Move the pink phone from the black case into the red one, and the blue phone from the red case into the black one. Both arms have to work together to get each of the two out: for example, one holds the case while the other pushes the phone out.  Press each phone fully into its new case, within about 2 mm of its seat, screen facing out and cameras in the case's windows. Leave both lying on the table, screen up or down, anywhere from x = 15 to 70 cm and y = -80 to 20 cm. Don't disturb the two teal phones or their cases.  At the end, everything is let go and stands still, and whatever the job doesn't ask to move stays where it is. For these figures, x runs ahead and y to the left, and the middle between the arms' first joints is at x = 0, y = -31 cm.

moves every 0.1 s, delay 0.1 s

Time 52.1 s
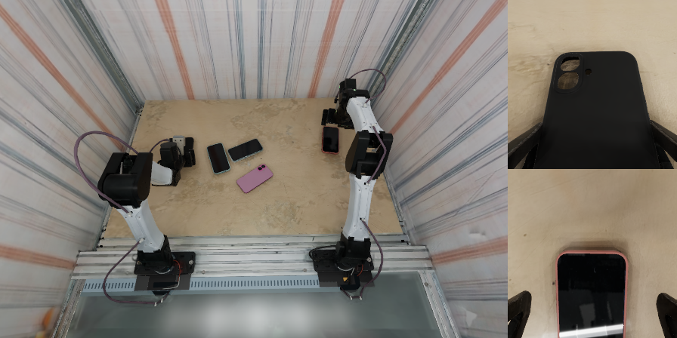C561 R591698419504593535599501485092 L419715389495559580600505503075

R498522501 L501507497
R499516504 L501506497
R499513506504499500500 L500507497497500500490
R499513506504499500500 L500506497
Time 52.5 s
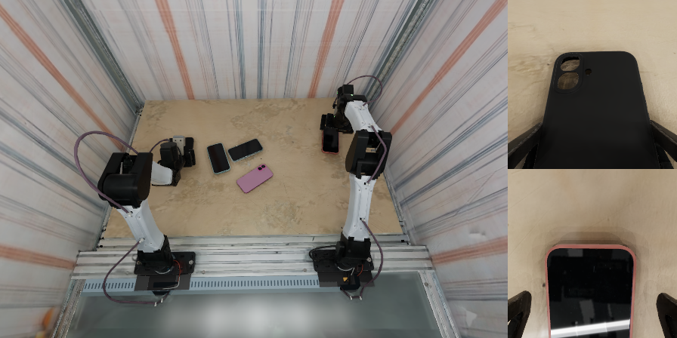C561 R591705417504594533599501485092 L419715389495559580600505503075

R499513506504499500500 L501506497
R499512506503499500500 L500507497
R499512505503499500500 L501506497
R499510504 L501507497
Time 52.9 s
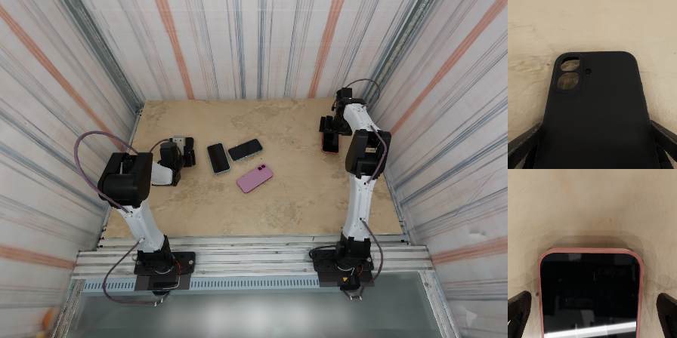C561 R591708418504594534599501485092 L419715389495559580600505503075

R499510502 L501506497
R499508503 L500506497
R499507503 L500506497
R499505502 L501506497
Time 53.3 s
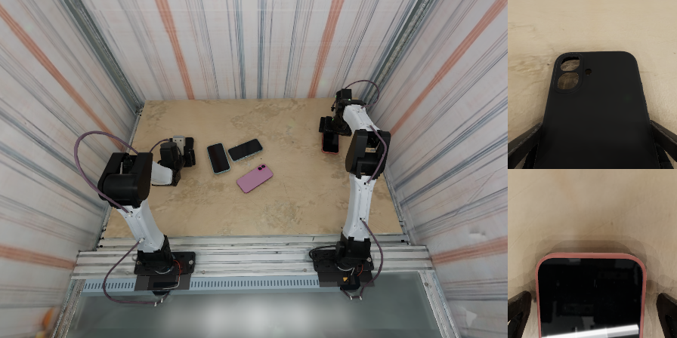C561 R591709418504594535599501485092 L419715389495559580600505503075

R499505501 L501507497497500500490
R499505500 L500506497
R498505500 L500506497
R498505500 L501506497
R498505500 L500507497497500500490
R499504500 L500506497
R499504500 L501506497
R499504500 L501507497497500500490
R499504500 L501507497
R499505500 L500506497
R499504500 L500506497
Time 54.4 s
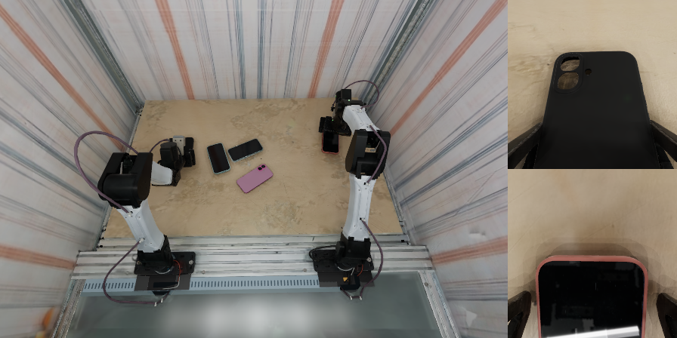C561 R591710418504593536599501485092 L419715389495559580600505503075

R499503500 L501506497
R499502500 L500506497
R499502500 L500507497
R499502499 L501507497
R499502499 L500506497
R499502499 L501507497497500500490
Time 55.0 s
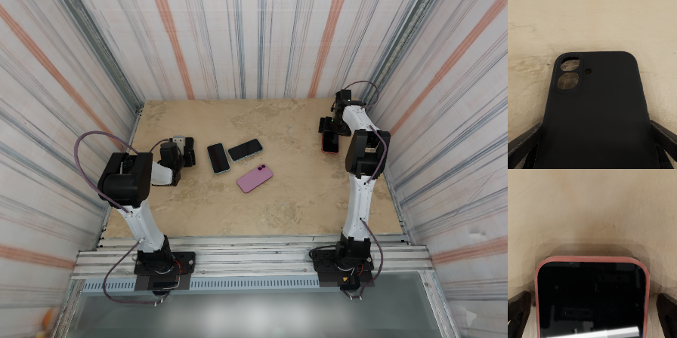C561 R591710419504593536599501485092 L419715389495559580600505503075

R499502499 L500507497497500500490
R499502499 L500506497
R500502498 L501506497
R500502498 L501506497
R499502498499500500463 L501506497497500500519
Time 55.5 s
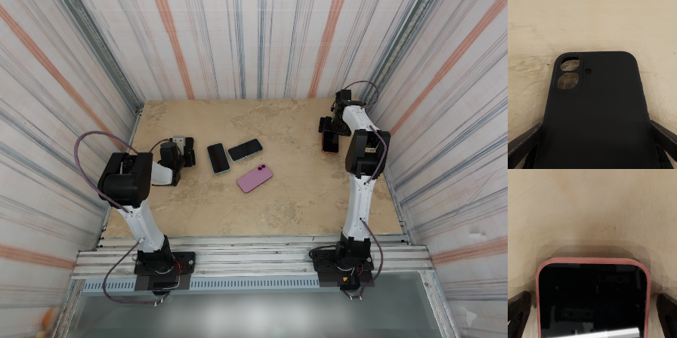C561 R591710419504593536599502485092 L419715389495559580600505503075

R500502498499500500463 L500507496497500500519
R501502498499500500480 L501507497497500500516
R501502498499500500481 L501507496497501500500
R501502498499500500481 L501506496497501500500
